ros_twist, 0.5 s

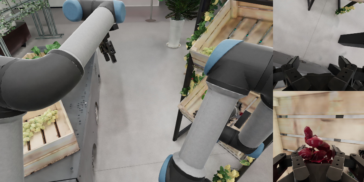R 429 -617 77, 35 -71 -61, -27 55 -79, 55. L 623 51 367, -21 -27 -94, -88 -37 31, 85. Camera -129 31 738, 79 -11 -61, -14 -99 0

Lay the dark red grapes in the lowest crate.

right_twist: {linear: {x: 0.005, y: -0.022, z: -0.032}, angular: {x: 0.00, y: 0.00, z: -0.02}}
right_gripper: {position: 0.015}
left_twist: {linear: {x: 0.000, y: 0.000, z: 0.000}, angular: {x: 0.00, y: 0.00, z: 0.00}}
left_gripper: {position: 0.085}
